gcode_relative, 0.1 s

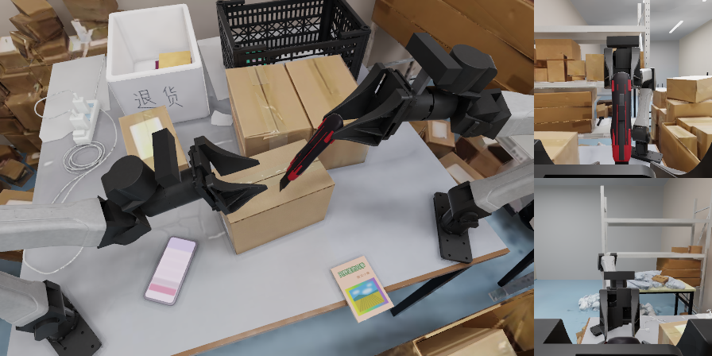R 85 -117 391, 1 99 16, 100 -2 0, 36. L 79 19 307, 1 -97 24, -100 -1 -1, 54. Camera -248 83 766, 56 -14 -81, -25 -97 0

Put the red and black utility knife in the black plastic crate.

T1 G91 G1 X9.9 Y-0.9 Z2.5 A-0.1 B-0.3 C-1.5 S14.4
T2 G91 G1 X0.9 Y3.9 Z-1.3 A0.2 B1.7 C-0.1 S42.2
